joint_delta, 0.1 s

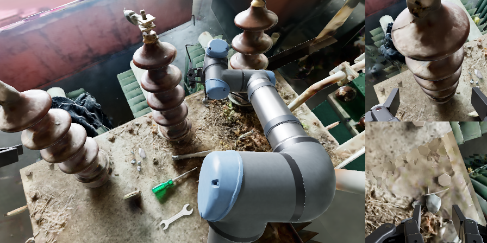R joints 86 -51 78 -118 -90 -96, 723 -189 50, 0 0 -100, 100 3 0, 41. L joints 73 -126 111 -102 -80 -16, 374 345 433, 49 2 -87, 1 -100 -2, 87. Camera 250 -44 857, 39 -3 -92, -4 -100 2

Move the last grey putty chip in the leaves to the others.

R500500500500500500501 L500500500500500500501
